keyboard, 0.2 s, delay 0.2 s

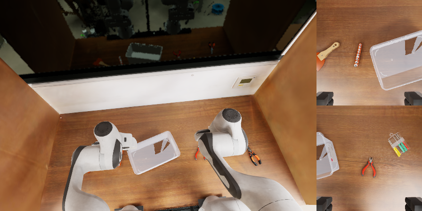R 265 869 295, -1 100 2, 99 1 13, 78. L -225 879 241, -1 100 -1, 100 1 9, 78. Camera 1203, -2 87 50, 100 2 0

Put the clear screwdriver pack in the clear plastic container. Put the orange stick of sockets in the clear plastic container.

R> d12 f21 w14 q1 L> a11 f26 w1 e2
